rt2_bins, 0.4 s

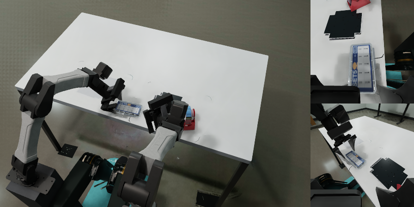R 368 -161 122, 56 68 -48, 77 -64 -2, 71. L 449 67 18, 13 -63 -77, -99 -5 -12, 74. Camera -210 -371 1049, 57 21 -80, 34 -94 0

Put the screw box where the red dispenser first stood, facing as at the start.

0 128 128 128 128 128 128 7 129 127 127 128 139 128 0
